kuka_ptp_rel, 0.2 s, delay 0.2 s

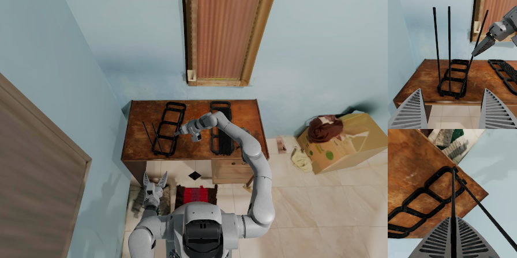R joints 38 -14 -98 -57 -72 47 -7, 634 154 254, 21 63 -75, -66 66 36, 8. L joints 127 -4 -8 -163 -5 17 -5, 340 265 273, 93 1 -37, 1 -100 1, 119. Camera -97 30 1513, 52 0 -85, -1 -100 -1

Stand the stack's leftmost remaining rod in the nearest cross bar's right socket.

R: PTP_REL {A1 -0.27, A2 0.09, A3 -0.09, A4 0.09, A5 -0.21, A6 -0.23, A7 -0.09}
R: GRIP(0.0)
